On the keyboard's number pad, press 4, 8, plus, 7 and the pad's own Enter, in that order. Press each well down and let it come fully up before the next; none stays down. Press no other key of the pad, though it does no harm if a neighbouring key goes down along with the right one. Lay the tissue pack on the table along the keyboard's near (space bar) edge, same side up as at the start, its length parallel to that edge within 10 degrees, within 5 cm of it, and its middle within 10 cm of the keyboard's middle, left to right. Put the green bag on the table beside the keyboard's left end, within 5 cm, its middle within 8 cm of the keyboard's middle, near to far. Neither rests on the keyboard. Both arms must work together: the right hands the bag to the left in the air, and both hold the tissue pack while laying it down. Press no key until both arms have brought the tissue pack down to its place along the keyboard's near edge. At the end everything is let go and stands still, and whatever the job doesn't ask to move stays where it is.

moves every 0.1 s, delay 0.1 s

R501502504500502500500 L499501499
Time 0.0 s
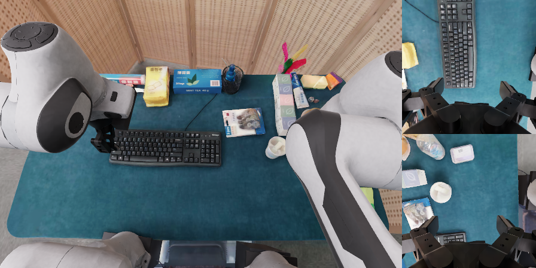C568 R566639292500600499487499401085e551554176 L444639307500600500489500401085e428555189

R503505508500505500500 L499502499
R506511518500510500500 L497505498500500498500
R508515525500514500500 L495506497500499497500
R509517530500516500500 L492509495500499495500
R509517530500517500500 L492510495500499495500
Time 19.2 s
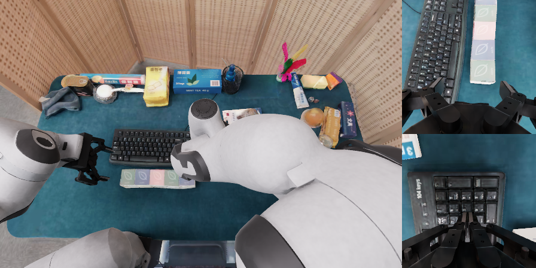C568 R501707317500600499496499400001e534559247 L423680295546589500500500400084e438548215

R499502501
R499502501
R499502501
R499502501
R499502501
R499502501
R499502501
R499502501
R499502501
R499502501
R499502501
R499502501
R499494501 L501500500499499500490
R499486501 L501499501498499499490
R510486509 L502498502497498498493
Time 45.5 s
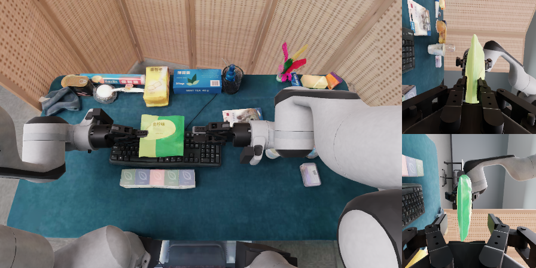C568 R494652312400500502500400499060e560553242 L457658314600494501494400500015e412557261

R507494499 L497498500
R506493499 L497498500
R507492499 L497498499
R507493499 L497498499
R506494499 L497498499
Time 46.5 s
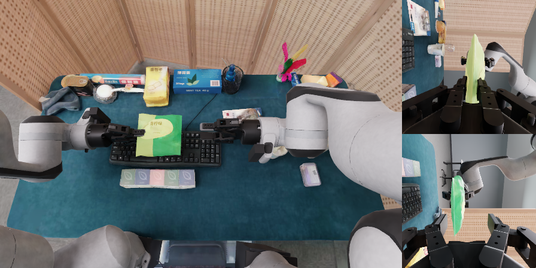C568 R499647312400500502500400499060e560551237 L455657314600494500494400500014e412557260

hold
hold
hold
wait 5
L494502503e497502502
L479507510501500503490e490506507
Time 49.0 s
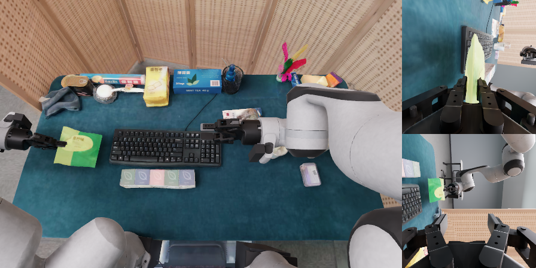C568 R499647311400500502500400500060e560552238 L373691317593536496536407498014e380585271

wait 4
L500508500
L500516500
L500520500
L500518501
L499512501
L499510501
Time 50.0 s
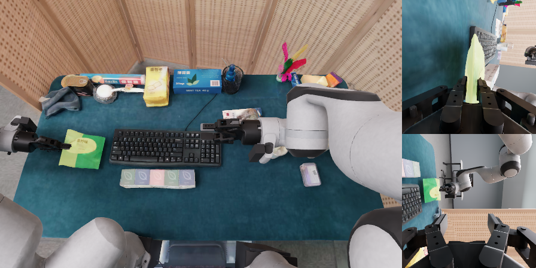C568 R499647311400500502500400500060e560552238 L373698317593536496536407498014e379588273

L500507501
L500505501
L499502500500500500536
L498501500500500500536
L498501500500500500535
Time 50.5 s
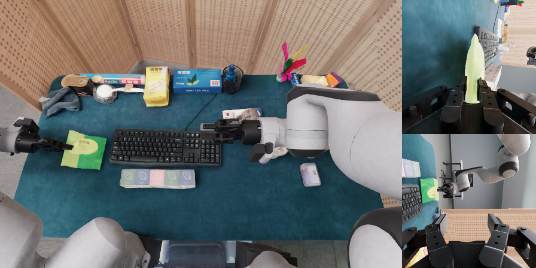C568 R499647311400500502500400500060e560552238 L373701317593536496536407498020e378590273

L498500500500500500526
L502496499500500507518
L505493499500500514509
L505497498500500519500
L503505498500500518500
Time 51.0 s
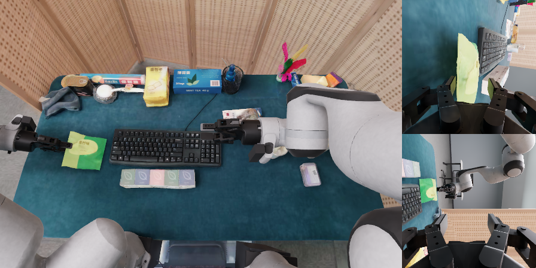C568 R499647311400500502500400500060e560552238 L373699318588548496547412498050e383583272

L498516497501500518500
L498514497501500518500
L497507499501500518500
L496505498500500517500
L492503498500500509500
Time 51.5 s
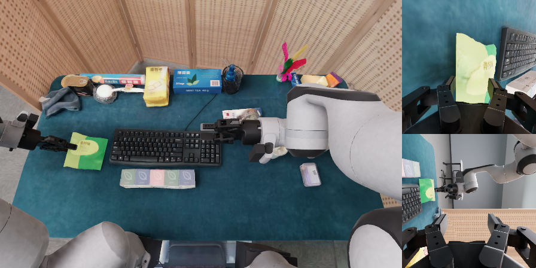C568 R499647311400500502500400500060e560552238 L372704318568573497573432496050e394571270

L490499498
L483484499
L480473500
L482456500
L482450499
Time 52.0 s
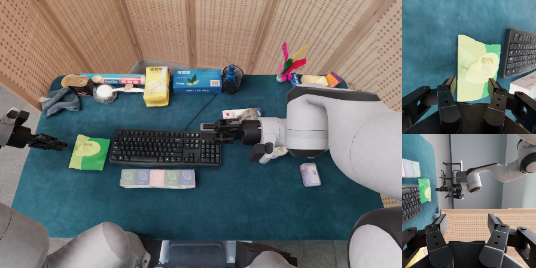C568 R499647311400500502500400500060e560552238 L364695318565576498576435496050e396567266

L484455499
L486464499
L494484499
L499496499
L501502499
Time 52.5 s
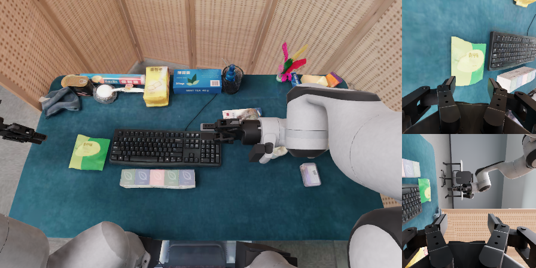C568 R499647311400500502500400500060e560552238 L359679318565576498576435496050e398563261

hold
hold
hold
hold
hold
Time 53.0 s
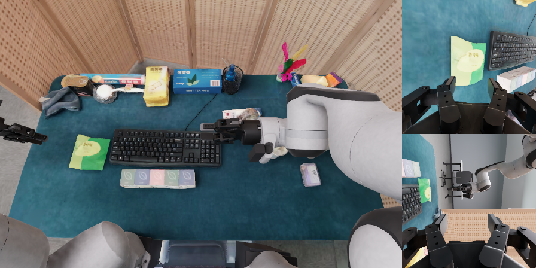C568 R499647311400500502500400500060e560552238 L359680318565576498576435496050e398563262

hold
hold
hold
hold
hold
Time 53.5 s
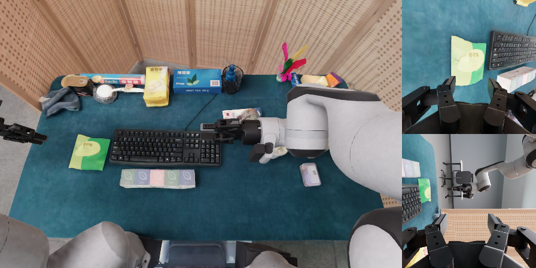C568 R499647311400500502500400500060e560552238 L359680318565576497576435496050e398563262

hold
hold
hold
hold
hold
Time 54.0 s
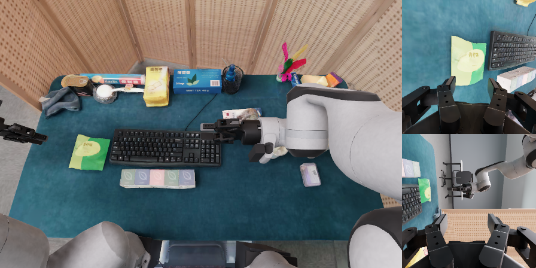C568 R499647311400500502500400500060e560552238 L359680318565576497576435496050e398563262

done
